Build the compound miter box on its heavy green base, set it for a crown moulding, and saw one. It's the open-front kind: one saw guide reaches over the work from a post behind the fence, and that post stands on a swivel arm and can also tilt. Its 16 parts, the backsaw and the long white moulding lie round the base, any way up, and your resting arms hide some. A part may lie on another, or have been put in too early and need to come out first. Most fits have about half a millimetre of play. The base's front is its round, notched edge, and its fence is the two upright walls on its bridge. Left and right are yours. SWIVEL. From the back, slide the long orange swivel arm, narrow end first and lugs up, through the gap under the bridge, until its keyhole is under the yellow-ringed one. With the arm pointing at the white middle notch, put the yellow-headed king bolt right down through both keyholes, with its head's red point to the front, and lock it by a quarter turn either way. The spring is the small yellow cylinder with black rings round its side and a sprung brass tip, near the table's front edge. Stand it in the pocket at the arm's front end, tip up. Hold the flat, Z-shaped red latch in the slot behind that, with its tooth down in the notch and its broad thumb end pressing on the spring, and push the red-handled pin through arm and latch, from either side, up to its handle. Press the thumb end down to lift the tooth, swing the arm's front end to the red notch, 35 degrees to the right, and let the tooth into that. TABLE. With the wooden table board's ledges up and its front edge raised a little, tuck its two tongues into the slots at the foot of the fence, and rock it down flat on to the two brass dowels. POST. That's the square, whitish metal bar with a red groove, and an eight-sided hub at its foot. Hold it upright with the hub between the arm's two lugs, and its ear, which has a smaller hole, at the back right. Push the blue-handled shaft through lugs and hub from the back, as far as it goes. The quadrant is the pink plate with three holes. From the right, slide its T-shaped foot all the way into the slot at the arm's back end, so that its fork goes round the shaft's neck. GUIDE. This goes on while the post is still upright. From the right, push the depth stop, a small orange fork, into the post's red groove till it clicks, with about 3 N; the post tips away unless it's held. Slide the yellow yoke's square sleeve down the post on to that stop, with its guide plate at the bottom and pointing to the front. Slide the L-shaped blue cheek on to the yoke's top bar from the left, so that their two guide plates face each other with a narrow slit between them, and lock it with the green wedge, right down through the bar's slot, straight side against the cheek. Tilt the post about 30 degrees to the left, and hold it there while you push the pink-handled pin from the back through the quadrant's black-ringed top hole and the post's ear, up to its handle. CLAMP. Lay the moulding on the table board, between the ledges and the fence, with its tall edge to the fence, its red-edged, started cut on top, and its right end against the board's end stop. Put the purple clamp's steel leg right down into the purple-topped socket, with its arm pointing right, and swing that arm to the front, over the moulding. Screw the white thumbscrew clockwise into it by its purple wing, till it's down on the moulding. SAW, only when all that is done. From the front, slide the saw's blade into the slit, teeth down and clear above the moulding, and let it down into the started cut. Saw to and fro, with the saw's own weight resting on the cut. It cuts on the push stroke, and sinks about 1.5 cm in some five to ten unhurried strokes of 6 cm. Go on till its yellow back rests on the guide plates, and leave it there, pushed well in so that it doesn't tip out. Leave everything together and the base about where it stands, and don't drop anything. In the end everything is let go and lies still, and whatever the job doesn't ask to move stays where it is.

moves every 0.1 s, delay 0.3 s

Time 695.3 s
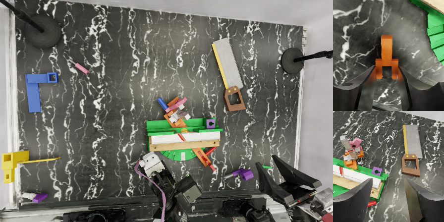C601 R588620204464526590593502536047 L520680181483594530588500548031

R464510481483476510500 L520467511517527496490
R465508478483476511500 L520470514519527496490
R465504477482477513500 L521471515520526495490
R466503476482477513500 L519472515521526496490
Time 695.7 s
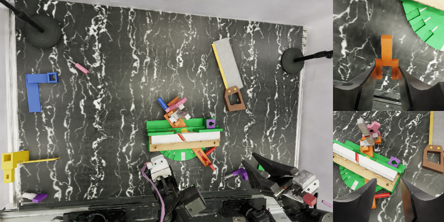C601 R579628202447538576584515552037 L523671180495592538596494527031

R468501474481478514500 L518474514522525497490
R469499473480478515500 L518475514523524497490
R469497472480479516500 L519473514524523497490
R470495472480479516500 L519471514525523496490
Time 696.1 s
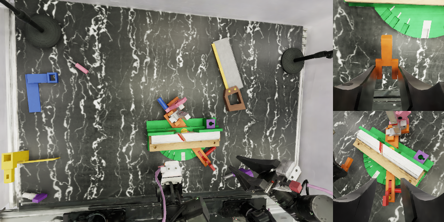C601 R570631198430543557571532563037 L529665182509586550599488501031

R470494473480480516500 L520468514526522496490
R469492474481481515500 L520466514526521496490
R467492478484484513500 L520464514527520496490
R466492480489486512500 L520463513527518496490
